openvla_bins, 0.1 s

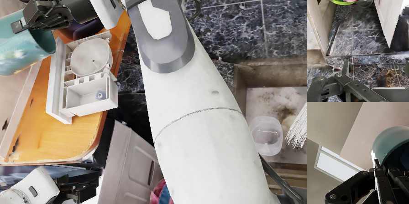R -265 -149 582, -93 33 14, 14 -2 99, 5. L -180 199 742, 40 -4 91, -92 -1 40, 88. Camera 1218, -37 -42 -83

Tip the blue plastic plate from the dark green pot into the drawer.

129 127 129 129 126 133 1 128 128 128 128 128 128 255
